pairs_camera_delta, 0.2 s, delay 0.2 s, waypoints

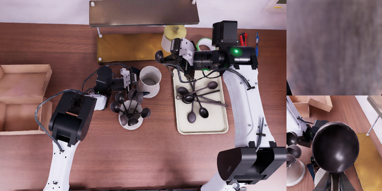R 73 -108 650, -88 -6 48, 16 -97 19, 12. L 12 -52 869, 99 -6 13, 9 95 -29, 84. Camera 864, 5 -29 -96

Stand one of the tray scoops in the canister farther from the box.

R: position x=-45 y=+15 z=-5 rotation rx=+4.0 ry=-18.4 rz=-4.1 grip=-12 | L: position x=+0 y=+0 z=+0 rotation rx=-0.3 ry=+0.1 rz=-0.2 grip=-14
